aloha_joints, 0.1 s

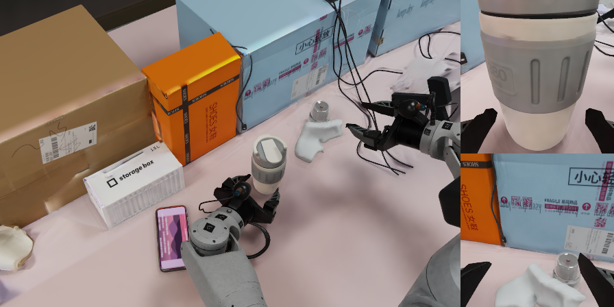R joints -106 -81 117 -112 4 22 41, 459 -304 175, 93 26 -28, 27 -96 0, 82. L joints 71 -88 -76 -57 7 -4 -53, 506 -65 44, 39 -86 -32, -91 -41 0, 81. Camera -12 399 1037, 50 -36 -79, -58 -81 0
[1.236, -1.528, -1.319, -0.992, 0.124, -0.069, -0.918, 0.99, -1.858, -1.414, 2.050, -1.948, 0.067, 0.377, 0.718, 1.00]

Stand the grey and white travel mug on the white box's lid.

[1.171, -1.581, -1.298, -0.896, 0.142, -0.089, -0.882, 1.00, -1.858, -1.414, 2.050, -1.948, 0.067, 0.377, 0.718, 1.00]
